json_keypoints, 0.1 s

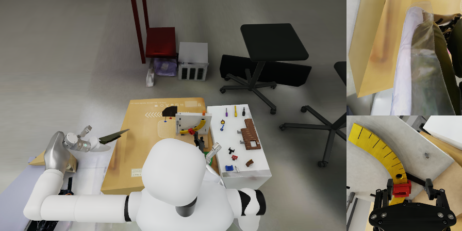R 481 -141 67, 99 -8 -14, -16 -56 -81, 56. L 384 417 113, 19 -48 -86, 19 -84 51, 70. Camera -160 33 1250, 56 -1 -83, -4 -100 -1
{"right": {"points": [362.6, -131.1, 83.8, 487.1, -119.2, 97.5, 474.9, -161.9, 36.0]}, "left": {"points": [360.7, 474.8, 215.9, 392.5, 379.6, 136.1, 374.9, 455.3, 89.9]}}

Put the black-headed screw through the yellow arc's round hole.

{"right": {"points": [369.1, -167.7, 103.2, 494.3, -154.1, 108.1, 477.9, -199.8, 48.3]}, "left": {"points": [360.7, 475.0, 215.8, 392.6, 379.8, 136.1, 374.9, 455.4, 89.9]}}
